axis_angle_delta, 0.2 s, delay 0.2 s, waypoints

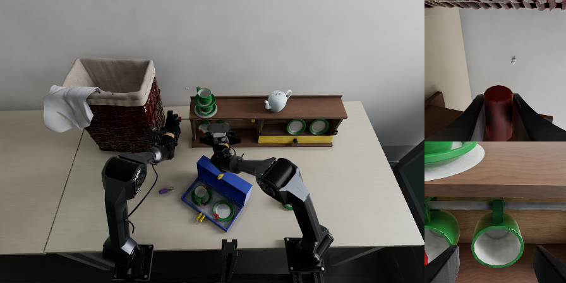R 470 -27 131, 91 -5 -41, -5 -100 0, 65. L 527 162 150, 95 -9 -31, 31 -2 95, 23. Camera -158 4 998, 55 0 -83, -3 -100 -3

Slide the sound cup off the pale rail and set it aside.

right position: 2.5 -0.6 -1.0; rotation: 0.45 0.37 0.81 0.4; gripper: 6.5
left position: 0.0 1.2 0.0; rotation: 0.06 -0.06 1.00 1.8; gripper: 1.2
